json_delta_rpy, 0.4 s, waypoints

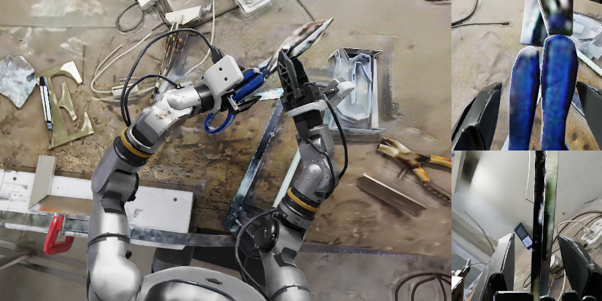R 455 -32 188, 83 54 16, 45 -47 -75, 37. L 416 27 121, 61 -64 -47, -72 -70 1, 62. Camera 152 4 802, 18 5 -98, 25 -97 0

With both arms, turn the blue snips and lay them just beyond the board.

{"right": {"position": {"x": 1.4, "y": 1.4, "z": -1.9}, "rotation": {"roll": -0.3, "pitch": 0.1, "yaw": -0.6}, "grip": 0.12}, "left": {"position": {"x": -0.1, "y": 0.0, "z": -0.2}, "rotation": {"roll": 0.1, "pitch": -0.1, "yaw": 0.3}, "grip": 0.62}}
